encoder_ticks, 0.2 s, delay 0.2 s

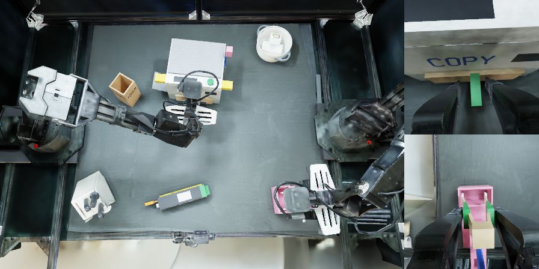R joints 53 -16 31 -17 62 57, -218 -245 170, -2 34 -94, 100 7 0, 34. L joints -7 32 8 54 65 -122, 98 22 36, 73 -7 -68, -10 -99 0, 31. Camera -236 -4 906, 25 0 -97, -1 -100 0
2656,1869,2403,1849,2754,2700,34,1968,2412,2134,2658,2793,660,31

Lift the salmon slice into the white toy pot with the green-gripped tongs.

2656,1869,2403,1849,2754,2700,31,1938,2399,2126,2643,2821,667,34
